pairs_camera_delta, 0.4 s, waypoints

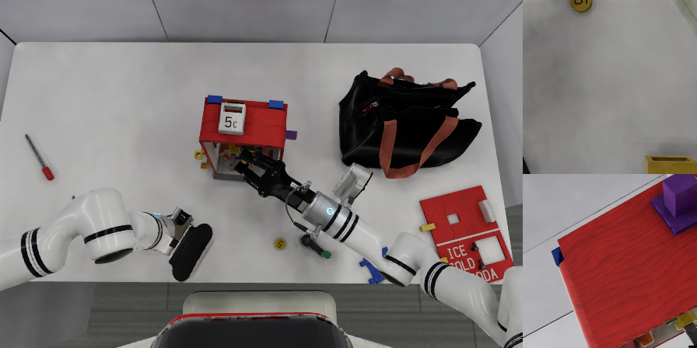R -28 -19 699, -84 -54 7, -28 54 79, 33. L -164 122 804, 10 16 98, -52 85 -8, 31. Camera 866, 0 -25 -97

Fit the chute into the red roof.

R: position x=+20 y=+5 z=+2 rotation rx=-5.3 ry=+0.0 rz=-4.0 grip=+7 | L: position x=+62 y=-13 z=-4 rotation rx=+1.8 ry=+0.8 rz=-10.2 grip=-31
